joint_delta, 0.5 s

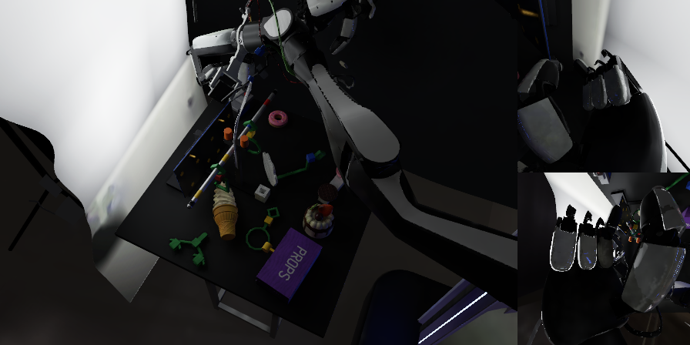R joints 16 -29 59 10 -38 -80, 429 -293 200, -12 56 -82, -98 -21 0, 30, tips 36 99 71, 38 44 76, 22 74 7, 37 72 -7, 50 71 -23. L joints -1 -131 130 52 47 27, 592 -109 168, -4 -3 -100, 99 -12 -4, 26, tips 25 -96 77, 25 -44 79, 19 -76 9, 34 -74 0, 49 -77 -18. Camera 273 443 832, 21 -50 -84, -92 -40 0

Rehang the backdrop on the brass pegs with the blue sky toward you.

R500500500500500500504t500499500i500500500 L506471532486521517497t500500500i500501500
